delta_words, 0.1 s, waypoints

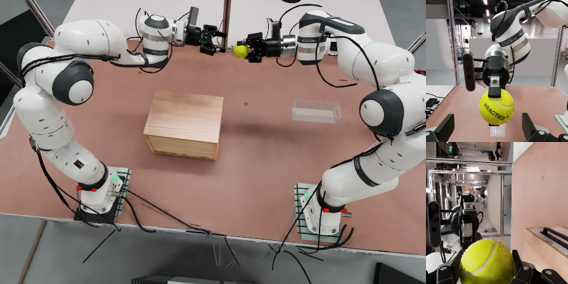R 125 735 805, -98 18 10, 18 98 -2, 65. L 69 711 817, 98 16 -9, -9 -1 -100, 88. Camera 1166, 2 90 44, 100 -2 0

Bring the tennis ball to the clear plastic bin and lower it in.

R right 0 tipaway 0 close 40 L left 20 down 2 near 8 tipaway 1 cw 1 tipleft 1 close 1
